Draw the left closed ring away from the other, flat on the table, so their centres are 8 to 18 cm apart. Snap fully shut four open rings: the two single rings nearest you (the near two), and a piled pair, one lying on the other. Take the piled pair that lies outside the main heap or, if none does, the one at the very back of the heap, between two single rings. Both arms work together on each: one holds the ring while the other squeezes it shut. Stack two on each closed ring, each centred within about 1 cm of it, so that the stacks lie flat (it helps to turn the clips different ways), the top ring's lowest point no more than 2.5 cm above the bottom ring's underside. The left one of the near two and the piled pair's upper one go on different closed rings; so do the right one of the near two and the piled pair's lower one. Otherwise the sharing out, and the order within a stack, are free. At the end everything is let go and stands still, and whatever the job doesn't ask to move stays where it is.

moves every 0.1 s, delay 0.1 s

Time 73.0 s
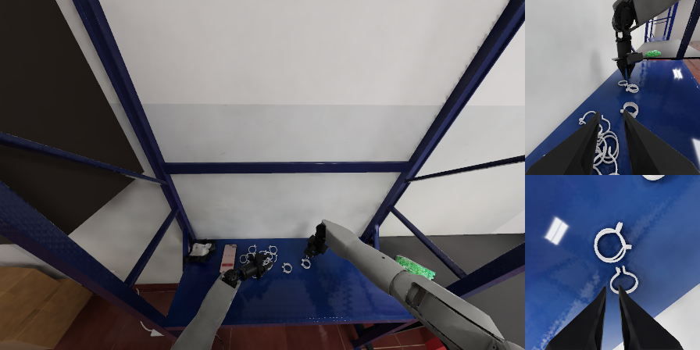C534 R577715364489599491434499575019e617626272 L516694347585517550548513413035e440654219 E500533

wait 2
R501502499500503500500
R501505498500505500500
R501506497500505500500
R500507497
R498507499
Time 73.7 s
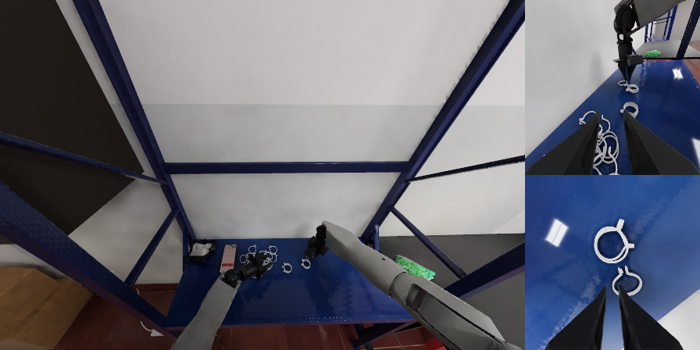C534 R577717363488599492437499578019e617627271 L516694347585517550548513413035e440654219 E500533

R498507500
R498504500
R498501500
hold
hold
